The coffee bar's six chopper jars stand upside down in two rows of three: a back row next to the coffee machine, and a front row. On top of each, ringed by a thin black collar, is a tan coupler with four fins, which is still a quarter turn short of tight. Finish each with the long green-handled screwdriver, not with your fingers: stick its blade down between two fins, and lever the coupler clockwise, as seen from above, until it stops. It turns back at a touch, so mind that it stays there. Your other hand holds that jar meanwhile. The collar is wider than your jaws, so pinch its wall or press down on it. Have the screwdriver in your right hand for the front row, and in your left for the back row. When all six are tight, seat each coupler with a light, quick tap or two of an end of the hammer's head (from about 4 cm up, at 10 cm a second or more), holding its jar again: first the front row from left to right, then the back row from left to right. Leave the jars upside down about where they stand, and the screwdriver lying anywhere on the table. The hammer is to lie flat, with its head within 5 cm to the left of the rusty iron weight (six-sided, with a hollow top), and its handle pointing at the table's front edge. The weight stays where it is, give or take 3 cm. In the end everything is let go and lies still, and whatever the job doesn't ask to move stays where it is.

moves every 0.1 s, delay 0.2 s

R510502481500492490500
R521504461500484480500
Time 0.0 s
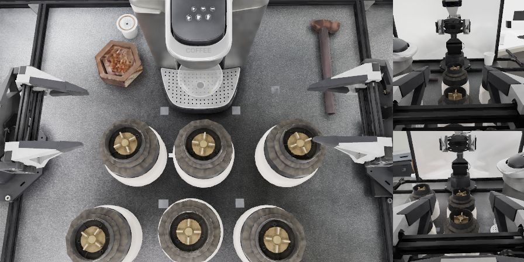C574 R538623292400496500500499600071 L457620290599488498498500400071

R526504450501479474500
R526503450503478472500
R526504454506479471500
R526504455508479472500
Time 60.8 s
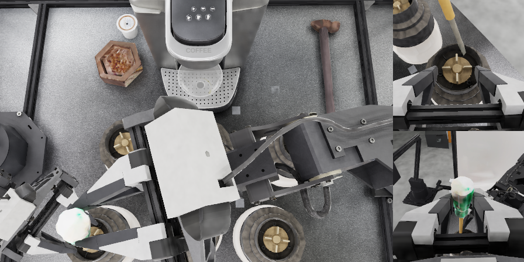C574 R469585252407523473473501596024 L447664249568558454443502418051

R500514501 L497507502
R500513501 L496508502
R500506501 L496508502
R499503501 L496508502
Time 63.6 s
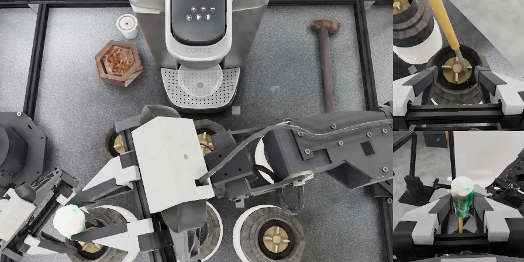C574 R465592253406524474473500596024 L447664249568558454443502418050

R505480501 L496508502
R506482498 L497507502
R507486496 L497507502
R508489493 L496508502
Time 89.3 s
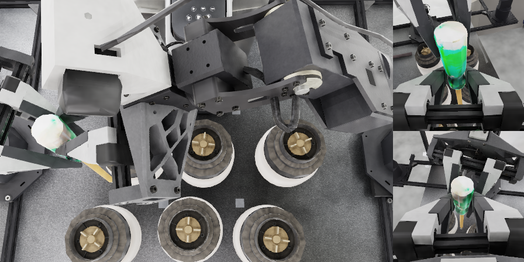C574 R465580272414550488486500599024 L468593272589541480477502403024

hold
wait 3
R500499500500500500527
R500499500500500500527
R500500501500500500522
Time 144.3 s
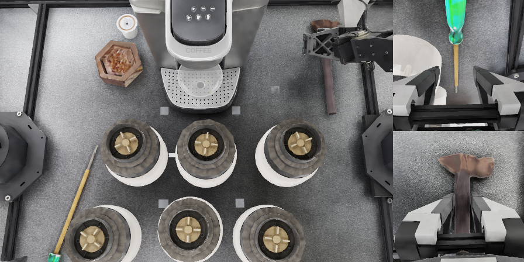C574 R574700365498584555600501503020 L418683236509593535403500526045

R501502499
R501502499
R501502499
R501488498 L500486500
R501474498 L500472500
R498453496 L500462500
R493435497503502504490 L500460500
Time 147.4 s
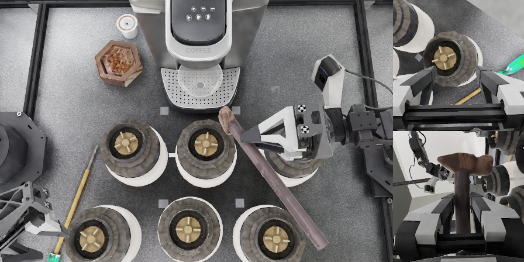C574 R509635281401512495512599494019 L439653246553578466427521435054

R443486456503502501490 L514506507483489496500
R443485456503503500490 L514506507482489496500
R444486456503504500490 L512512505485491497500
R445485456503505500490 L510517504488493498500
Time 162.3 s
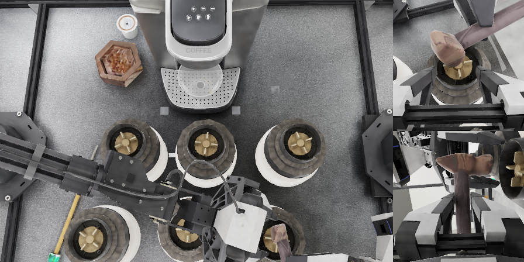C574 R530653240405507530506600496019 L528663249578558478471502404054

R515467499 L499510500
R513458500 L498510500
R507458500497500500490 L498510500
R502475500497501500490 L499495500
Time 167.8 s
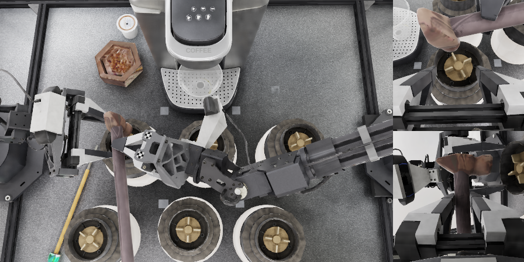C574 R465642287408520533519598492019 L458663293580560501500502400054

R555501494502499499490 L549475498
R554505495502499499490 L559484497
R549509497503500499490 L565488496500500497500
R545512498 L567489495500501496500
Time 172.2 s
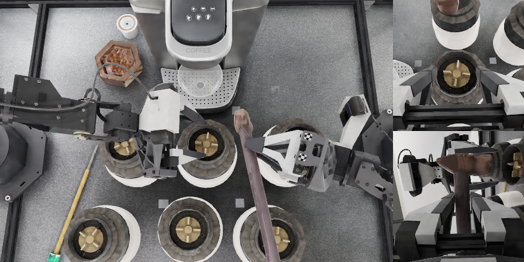C574 R520638284407514533513599494019 L504657292579561501499502400054

R544511500501501502490 L562489501
R539514500501500502490 L563488502500499497500
R535516500501500502490 L562487502500499497500
R530519501 L558489502500500497500
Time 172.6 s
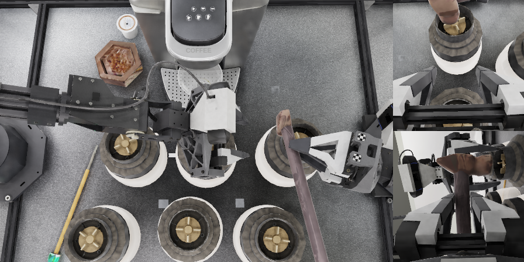C574 R534639283406510533508599493019 L522657291579561501499502400054

R527520500502501500490 L554491502499500497500
R516516501 L535497502499499496500
R507511501504500499490 L518502503500499496500
R501507502504501499490 L508495503500499496500
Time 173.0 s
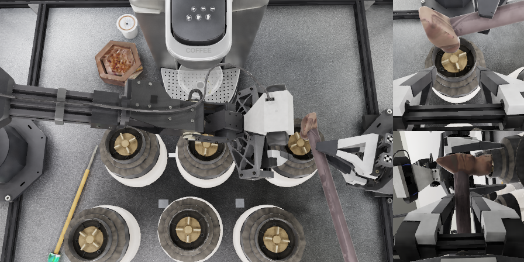C574 R544643283406507533504599490019 L540660291579562500499502400054

R500507501504501498490 L506487503500500496500
R500507500504500498490 L504484502500500496500
R500507500504500498490 L504485503500499497500
R500505501503500499490 L503485503500499497500
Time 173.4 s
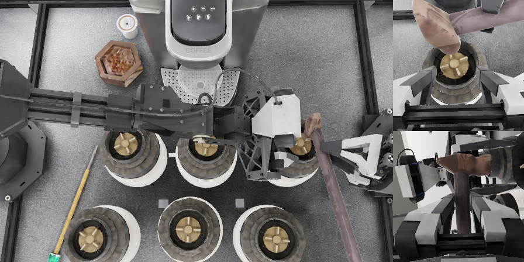C574 R546644283406507533504600491019 L542663291579561500499502400054

R500503500 L503484504500499497500
L503485503500499497500
L502488502
L501490502
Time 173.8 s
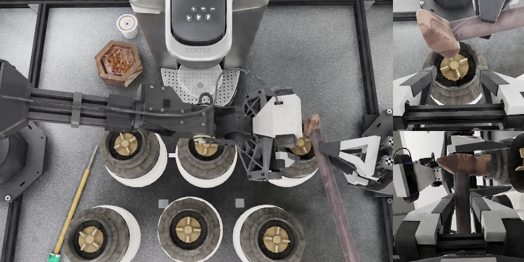C574 R546645283406507533505600494019 L543662291579561501499502400054

L501491502
L500493502
L500495502
L500497501
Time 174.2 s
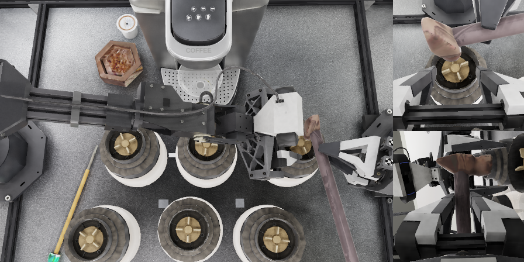C574 R546645283406507533505600494019 L543661291580560501500502400054

hold
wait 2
R496498500 L499506500
R492497501 L498512500499501500500
R489496501 L496519501
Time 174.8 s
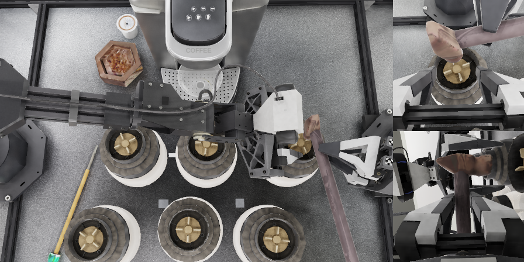C574 R546645283406507533505600494019 L543660292581559501500502400054

R487494500 L495524501
R491494498 L495520501
R494494497 L496517499
R497495497 L497515499
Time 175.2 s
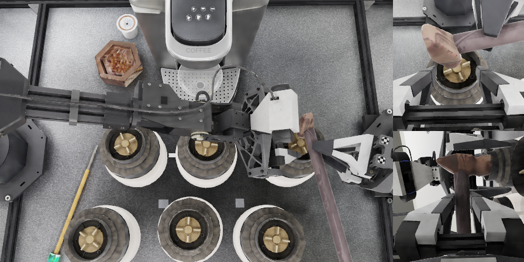C574 R542645284406507533505600495019 L543662292582557500500501400054

R498496498 L497515499
R498513498 L497514499
R498529498 L497514499
R503542501 L498513499
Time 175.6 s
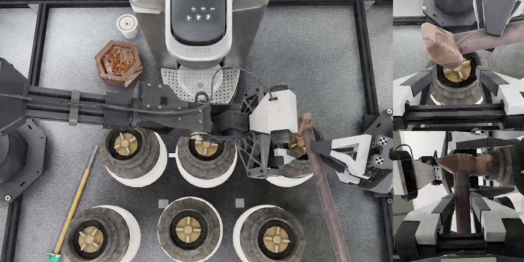C574 R542646283406507533505600493019 L543662292582558500500501400054

R509546506 L499510499
R512505507 L499508499
R514464507 L499508499
R511456507 L498507499
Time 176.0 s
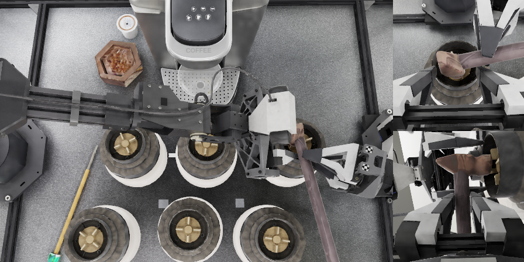C574 R543656283406505532503600495019 L543663292582558500499501400054

R506461503496501500490 L498507499
R502479500497500499490 L494493497
R500490499 L491478496
R499484498 L481463494496498500500
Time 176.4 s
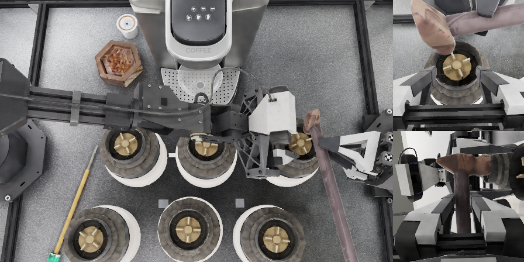C574 R546643286406506534505600496019 L543663292581558500499501400054

R498471497 L476448491491495497500
R492464496498501503490 L466438487484492495500
R486464495497502506490 L459438485479490494500
R478467495498504509490 L456441485474488494500
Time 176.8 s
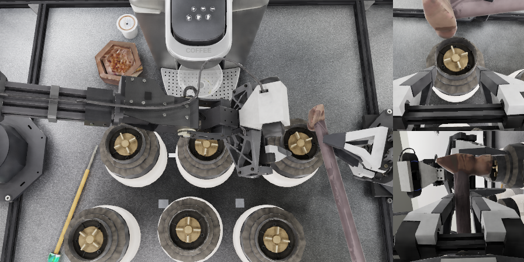C574 R545636285406507533505600496019 L535653291580560499505492400054

R473470493500504510490 L456443486472488495500
R471473493501505511490 L459448489471487495500
R470474493501505512490 L462451492469486496500
R469474494500505512490 L467457495469486496500
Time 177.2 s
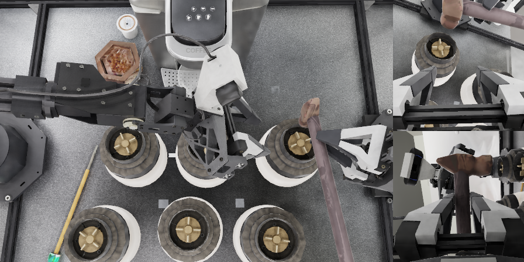C574 R537627284408497539495600495019 L520635287584554494520459411054

R470475497500505512490 L471460497469486497500
R470476499500506513490 L475463501469486497500
R471477500500507513490 L478465504469486498500
R472477501500507513490 L479467506469487498500
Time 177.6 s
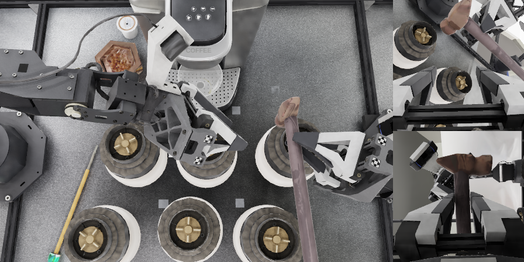C574 R527621282412485545482598498019 L509622285587548489532428439054

R473477503500506513490 L480468505469487498500
R473478503500506513490 L480469505468487499500
R474478504500507513490 L480469505468488499500
R474477504500506513490 L487480504480492499500
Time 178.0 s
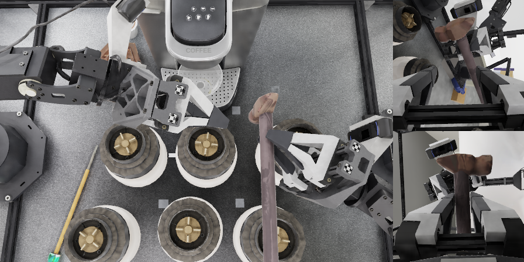C574 R518616282418474550470595501019 L503612286590542487538412472054

R474477504500506513490 L494490503492497500500
R484481504500504510490 L499498500
R494486503499502506490
R501488502499500504490 L502498501
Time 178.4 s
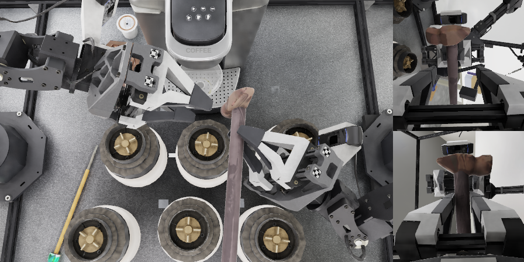C574 R507611283426462556458591506019 L499606287591539486539408496054

R502489501498500503490 L502498501
R502490502498500503490 L501499501
R502491502498500503490 L502498501
R502492503498500502490 L502498501
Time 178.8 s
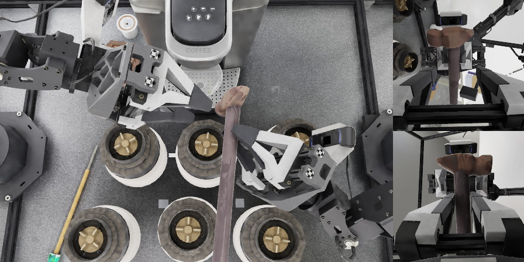C574 R507611283426461555457590507019 L498606287591539486539408496054

R502493502 L501498501
R503494502
R502496502
R501499501
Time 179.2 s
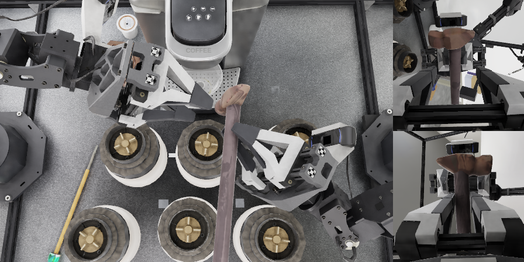C574 R507609283427461556456589505019 L499606287591539486539408496054

hold
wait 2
L502502487501499500500
L505503474502498501500
L506503462504499501500
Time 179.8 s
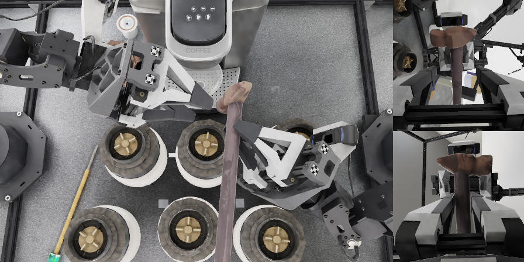C574 R507609283427461556456589505019 L499606288591539488539408497054

L506503458506500501500
L504502474506500501500
L506502479505500500500
L508503483504498500500
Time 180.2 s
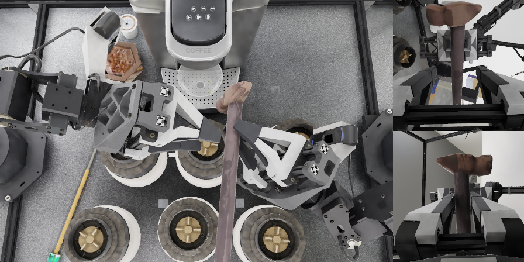C574 R507609283427461556456589505019 L501607275590541490541409495054

L507505483503499501500
L508505485503501500500
L510505492
L511504494
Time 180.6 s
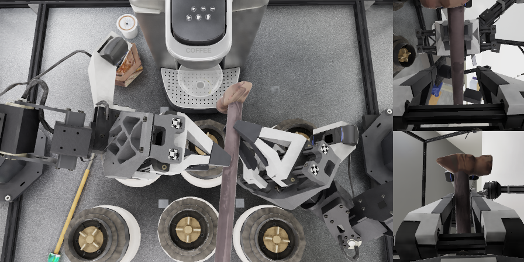C574 R507609283427461556455589505019 L504609271590543493542410493054

L507502495
L506501496
L506501496
L507502496
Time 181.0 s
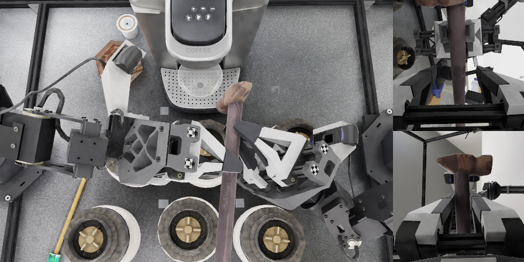C574 R507609283427461556455589505019 L507610270590543493542410492054

L507501497
L506500497
L503500498
L501498498
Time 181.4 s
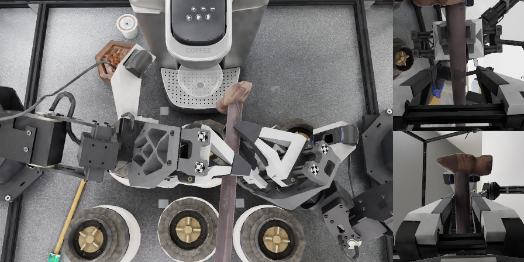C574 R507609283427461556455589505019 L510612269590543493542410492054

L500498499500500500460
L500498499500500500460
L499499499500500500460
L499499499500500499479
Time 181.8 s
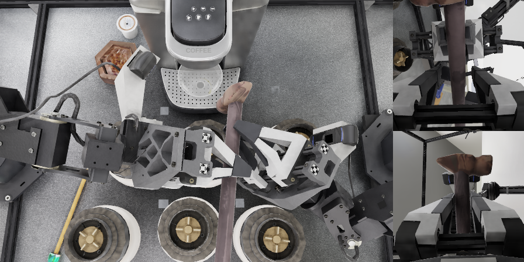C574 R507609283427461556456589505019 L510612269590543493542410492031

L499500499500500500482
L499500499500500500482
L499500499501500500482
hold
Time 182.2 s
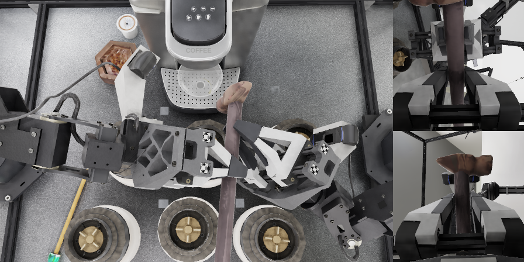C574 R507609283427461556456590505019 L511611269590542493542410493019

hold
hold
hold
hold
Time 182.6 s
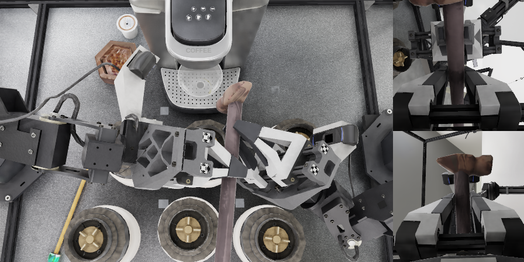C574 R507608283427461556456590505019 L511611269590542493542409493019

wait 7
R500500500500500500528
R500500500500500500528
R500501500500501500522
R499502500 L501496501
R499502500 L501495501
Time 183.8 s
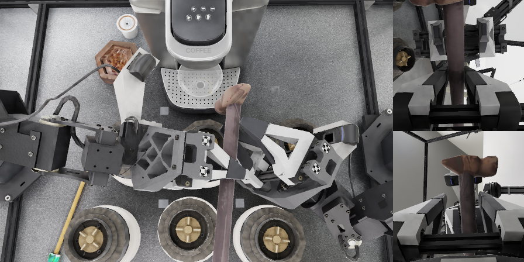C574 R508608283428460556454589505045 L510612269590544494543410492019

R499503500 L501496501
R499503499 L501496501
R499503500 L501497501
R499502499 L500498501
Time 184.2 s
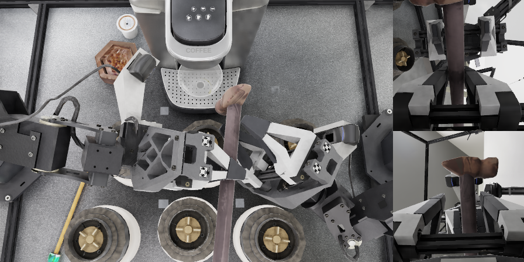C574 R508608284428460557454589505045 L510612269590543493543410492019

R512509490 L500498501
R526515480501499499500 L500498501
R540517477501492499500 L479506505503502504490
R547513482500485499500 L458515509508503509490
R548504495500482500500 L444520517511503514490
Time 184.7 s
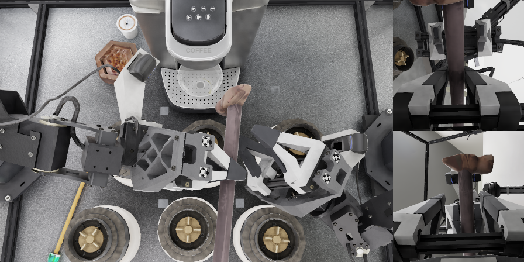C574 R513611280427460556455589505045 L510612268590544493543410491019

R545501501500480500500 L441522520512503516490
R542501502500479500500 L442524526512502518490
R541502501501478500500 L444524532512501520490
R527503500501485500500 L447525538511499521490
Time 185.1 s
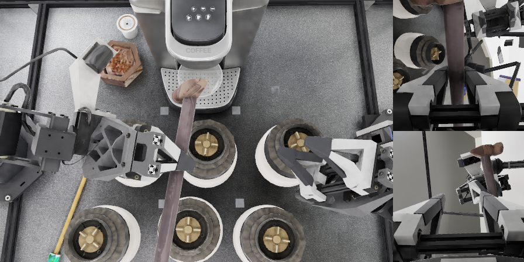C574 R530611278416460537455589493045 L489618275581559496556421475019

R512505499502493499500 L450527540511498522490
R503507498502498499500 L452531539509497523490
R501507497502498499500 L452535538508497523490
R500506498 L453539537506497523490
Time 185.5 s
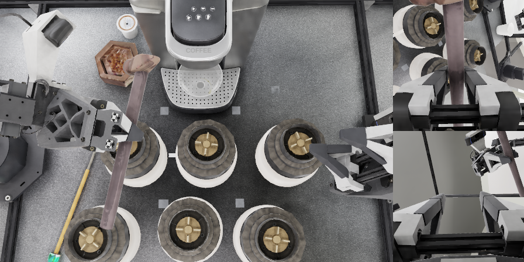C574 R537610278413460527455588487045 L472624288565576506572440466019

R500506498 L454540536505496523490
R500504499 L455542535503495523490
R500503499 L455543534502494522490
R500502499 L455544534499492522490
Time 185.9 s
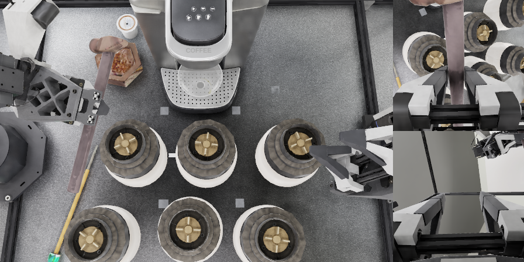C574 R537611278412460525456589487045 L456635301545588514585462464019

L454544534498491522490
L454544534495489522490
L454543532494488522490
L454544531491486521490
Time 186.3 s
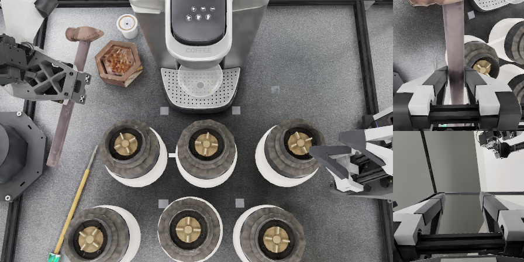C574 R537612278412460525456589487045 L441647313524596517594482472019

L455545529489485520490
L462548523489486517490
L468551517490488514490
L479553508492492510490
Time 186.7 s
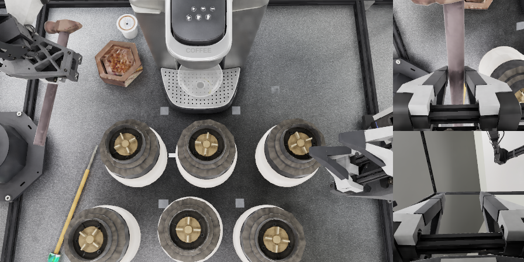C574 R537612277412460525456589487045 L428658324505599512599497486019

L485552503493494507490
L491551498495497505490
L493551496496498504490
L493550494497498504490
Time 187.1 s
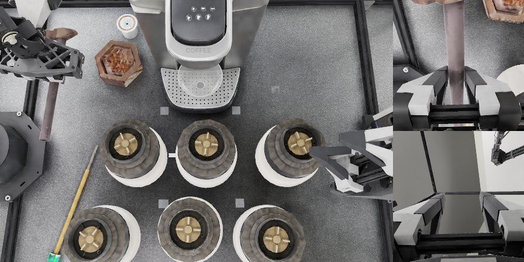C574 R537612277412460525456589487045 L422674328497600506600504493019

L493550494497498504490
L492535494497498504490
L492520493497498504490
L492510493497498504490
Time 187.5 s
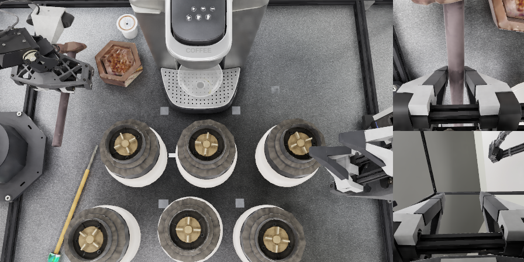C574 R537612277412460525456589487045 L422689329497600506600504493019

L492508492497498504490
L492508492497498504490
L492508493497498504490
L493506494497499503490
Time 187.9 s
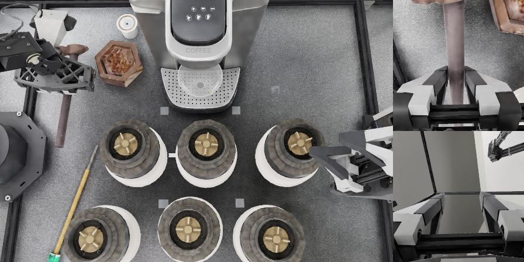C574 R537612277412460525456589487045 L422690329496600506600504493019

L496503496
L498502497
hold
hold
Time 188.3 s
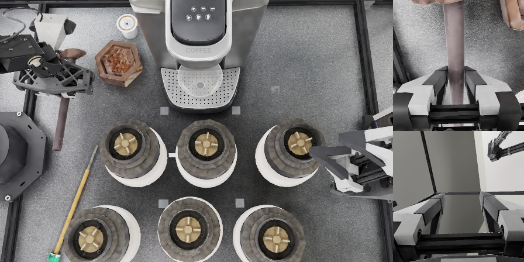C574 R537612277412460525456589487045 L420692327493600503600507494019

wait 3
L501509500
L503518500
L503522500
L502521501
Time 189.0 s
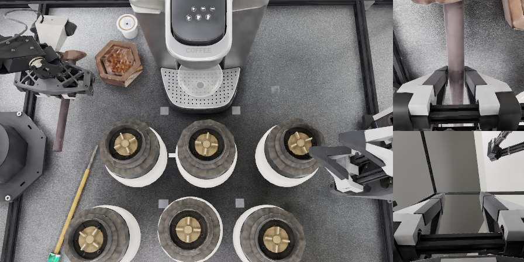C574 R537612277412460525456589487045 L421695327493600502600507495019

L501520501
L500519501
L500512500
L499505500
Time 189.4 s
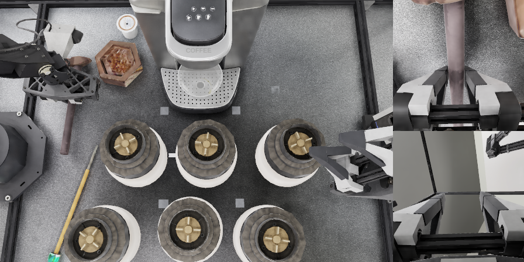C574 R537612277412460525456589487045 L421701327493600502600507495019

L500500500
hold
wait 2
L500500501500500500518
L500500501500500500518
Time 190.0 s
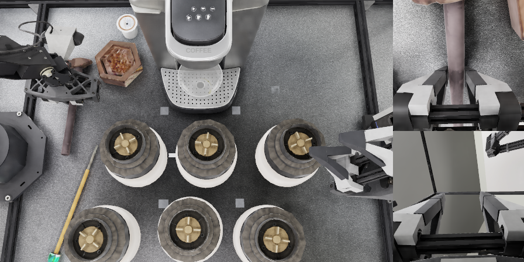C574 R537612277412460525456589487045 L421702327493600503600507495019

L500500500500500500515
hold
L500488499
L500476499
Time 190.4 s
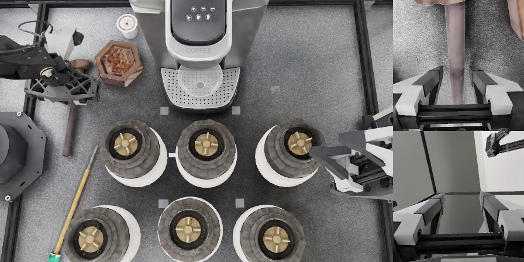C574 R537612277412460525456589487045 L421702327493600503600507495036

L501463501
L502457502
L501451504
L501448504
